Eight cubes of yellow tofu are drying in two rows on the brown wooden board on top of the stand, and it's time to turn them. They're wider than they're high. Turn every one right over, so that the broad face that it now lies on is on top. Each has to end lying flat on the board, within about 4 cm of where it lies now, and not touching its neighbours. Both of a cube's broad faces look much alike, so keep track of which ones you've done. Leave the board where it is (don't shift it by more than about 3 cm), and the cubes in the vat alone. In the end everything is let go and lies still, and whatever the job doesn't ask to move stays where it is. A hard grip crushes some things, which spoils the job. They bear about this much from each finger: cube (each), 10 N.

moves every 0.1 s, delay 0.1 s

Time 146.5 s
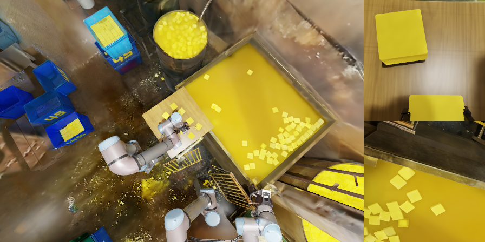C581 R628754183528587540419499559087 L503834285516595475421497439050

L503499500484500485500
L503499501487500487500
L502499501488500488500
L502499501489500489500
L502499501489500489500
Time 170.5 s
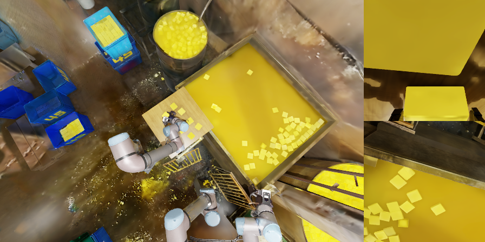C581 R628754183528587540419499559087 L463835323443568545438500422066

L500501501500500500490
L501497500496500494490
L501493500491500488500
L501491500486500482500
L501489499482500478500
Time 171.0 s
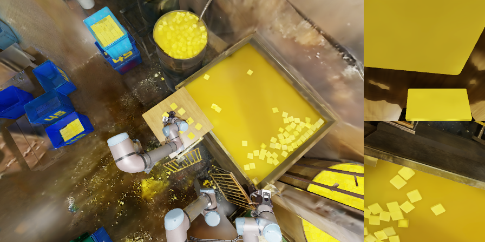C581 R628754183528587540419499559087 L463835323447573542438500422050

L502490500480500475500
L503490500479500473500
L503492500479500473500
L503493500479500472500
L503495500479500472500
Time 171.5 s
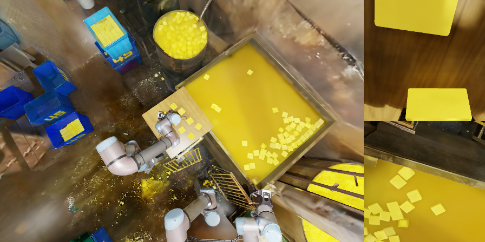C581 R628754183528587540419499559087 L463833322468592524438499422050

L503496500479500472500
L504497500479500472500
L504498500479500472500
L503500500479500472500
L503500500478500472500
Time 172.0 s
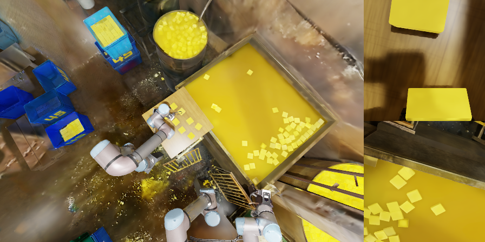C581 R628754183528587540419499559087 L464832321497600501438499422050

L503501500478500472500
L503501500478500472500
L502502500479500473500
L502502500479500474500
L501501501484500479500
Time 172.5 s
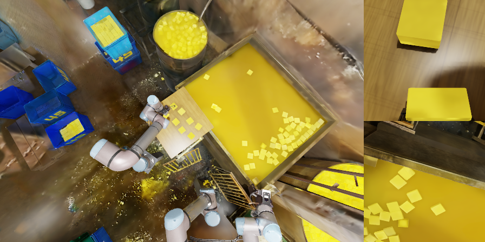C581 R628754183528587540419499559087 L465833321525594479437499422050

L501502501485499481500
L501502501486499482500
L501503500486499483500
L500502500489500487500
L500502500490500488500
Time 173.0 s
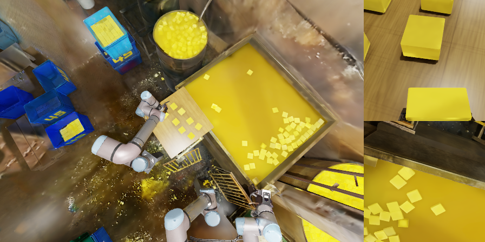C581 R628754183528587540419499559087 L465833321543583465437500422050

L500503501491500489500
L500503501490500488500
L500503501492500491500
L500502501494499494500
L500502501497499496500
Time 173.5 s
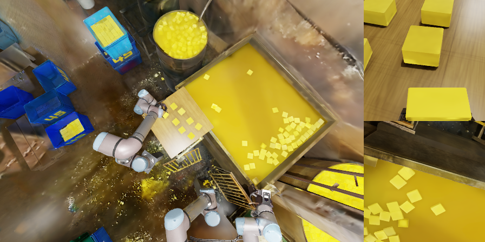C581 R628754183528587540419499559087 L465834321552574458437500422050

hold
hold
hold
hold
hold
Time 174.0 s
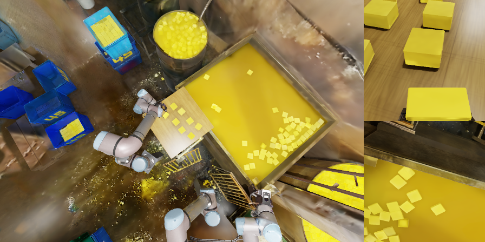C581 R628754183528587540419499559087 L465834321554573458438500422050

hold
L500500499502500504516
L500500499505500507516
L499501500510501514516
L500500500515501519516
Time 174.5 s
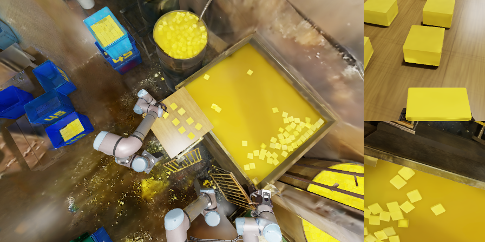C581 R628754183528587540419499559087 L465835321551576459438500422056

L500500501519501523510
L500500501521500525500
L499500502522500526500
L499499502523500527500
L499499502523500527500
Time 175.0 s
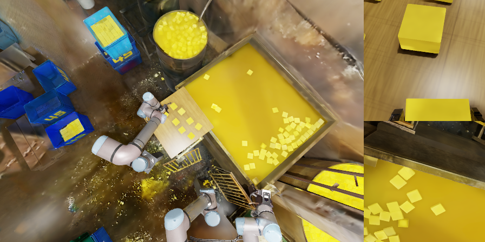C581 R628754183528587540419499559087 L465836321529592475437499422066

L499498502523500527500
L499498502523500527500
L500498502523500527500
L500498502524500527500
L500497502524500527500
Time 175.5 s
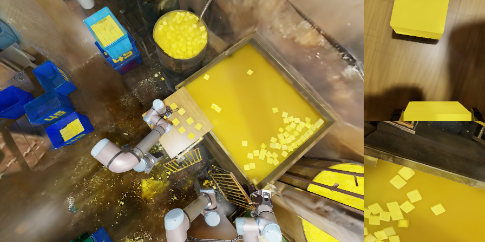C581 R628754183528587540419499559087 L464836321501600498437499422066

L500497503524500527500
L500497503524500527500
L499497502523500527500
L500496502523501527500
L500496501523501528500
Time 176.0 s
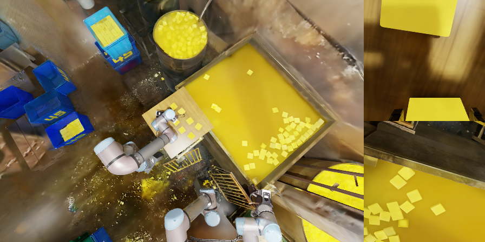C581 R628754183528587540419499559087 L464836322472594521438499422066

L500497501523501528500
L500497501523501528500
L501496501523501528500
L501496501518501521484
L501497501513501515484
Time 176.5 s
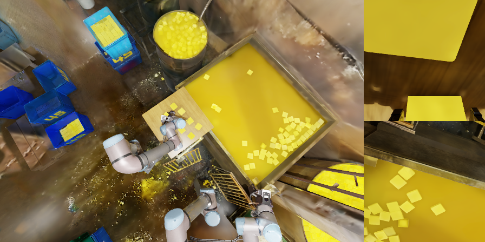C581 R628754183528587540419499559087 L463836322447575541438499422066

L502497501508501508484
L502497501504501503490
L503494501497500495490
L503491500492500489500
L503490499486500482500
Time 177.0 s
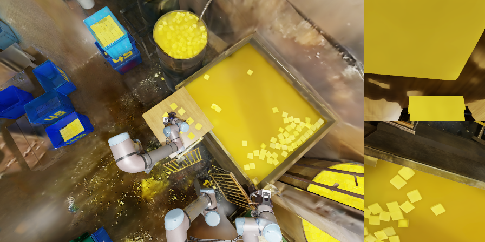C581 R628754183528587540419499559087 L463835322444570544438499422050

L503488500482500477500
L503489499480500475500
L504490499479500473500
L504492499479501472500
L504494500479501471500
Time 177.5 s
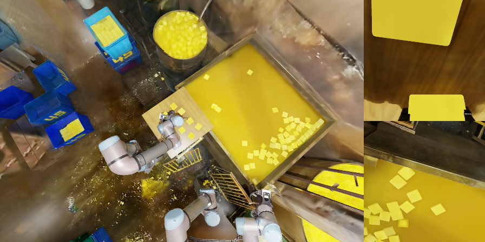C581 R628754183528587540419499559087 L464833321463589528438498421050

L504495500479501471500
L505496500479500471500
L505497500479500471500
L505498500479500471500
L504500500479500472500
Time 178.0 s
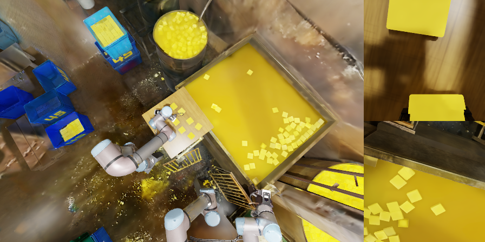C581 R628754183528587540419499559087 L464832321491599506438499422050

L504500500479500472500
L504501500479500472500
L504501500479500472500
L503500500484500478500
L502500500485500480500
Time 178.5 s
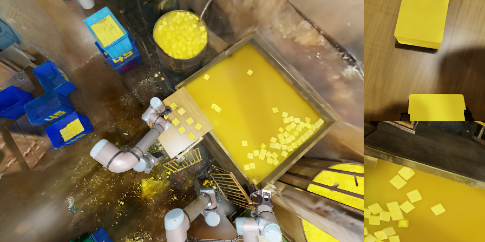C581 R628754183528587540419499559087 L465834320519597483438499422050

L502501501487500482500
L502501501487500483500
L501501501490500486500
L501501501491500487500
L501501501491500488500
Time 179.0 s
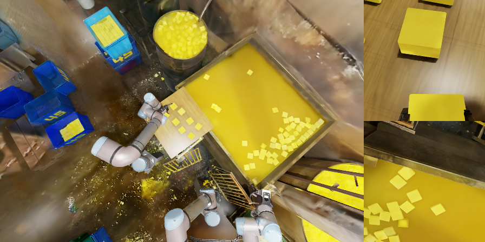C581 R628754183528587540419499559087 L466834320535589471437499422050

L501501501491500488500
L501501500491500488500
L501501500492500489500
L501501501493500489500
L501501501493500490500
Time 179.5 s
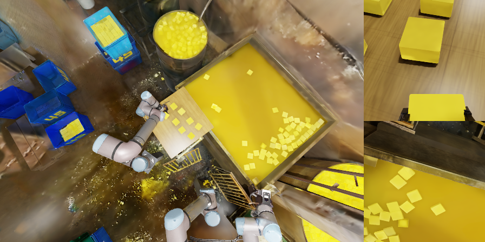C581 R628754183528587540419499559087 L466835320544582463437499422050

L501501501494500490500
L501501501494500491500
L501501501494500492500
L501501501496500494500
L501500501498500496500
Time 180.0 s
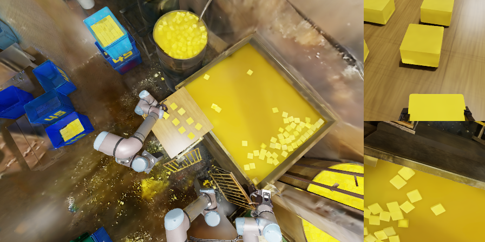C581 R628754183528587540419499559087 L466836319551575458437499422050

hold
hold
L500498501
L500498501
hold
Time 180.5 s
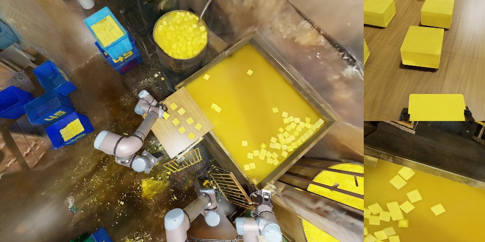C581 R628754183528587540419499559087 L466836319553573457437500422050

hold
hold
hold
L500500500502500502516
L500500501503500505516
L499497501509500511516
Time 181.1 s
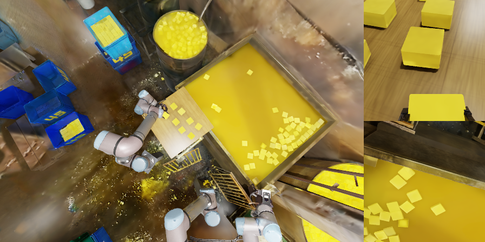C581 R628754183528587540419499559087 L466836320553574458437500422050

L499494500513500517516
L497483500515500519510
L496473499514500518500
L488460490513500516500
L481450481512500515500
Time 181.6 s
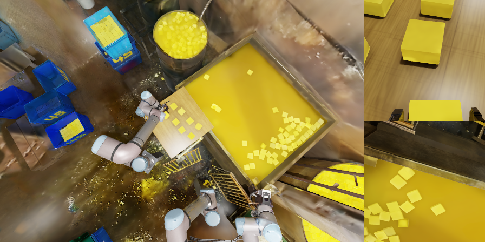C581 R628754183528587540419499559087 L466831320539587469437500422066

L472440470511500514500
L466433463511500514500
L464431460511500514500
L463431459511500514500
L468440463510500514500
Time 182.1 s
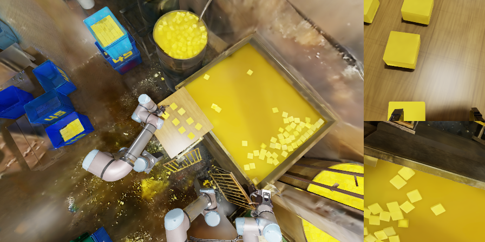C581 R628754183528587540419499559087 L457811311526595480437500422066

L472449468510500514500
L478462476509500512500
L484471482509500511500
L489482489506500507500
L494489493504500505500
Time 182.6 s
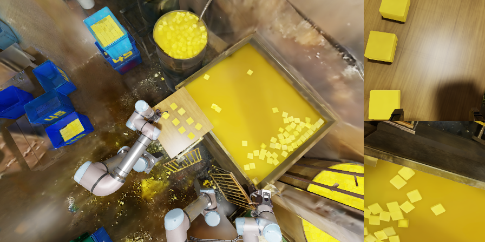C581 R628754183528587540419499559087 L450798303513599490437500422066

L497495496502500503500
L498498498
hold
hold
hold
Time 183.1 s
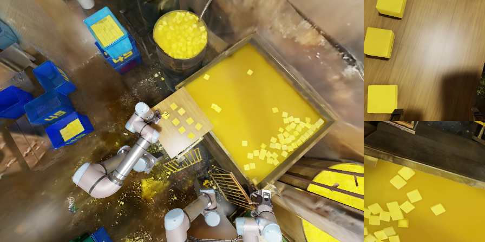C581 R628754183528587540419499559087 L449796302511599492438500422066

hold
hold
hold
hold
hold
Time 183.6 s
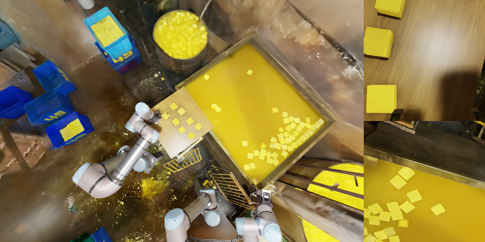C581 R628754183528587540419499559087 L449797302510599491437500422066

hold
hold
hold
hold
hold
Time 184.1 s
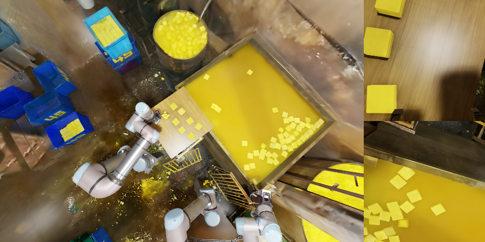C581 R628754183528587540419499559087 L449797302510599491437500422066

hold
hold
hold
hold
hold
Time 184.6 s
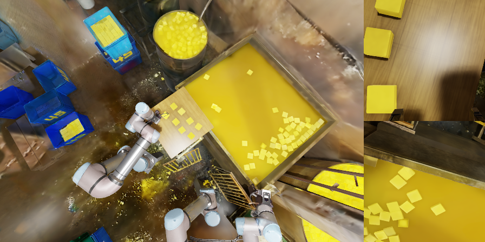C581 R628754183528587540419499559087 L449797302510599491437500422066

done
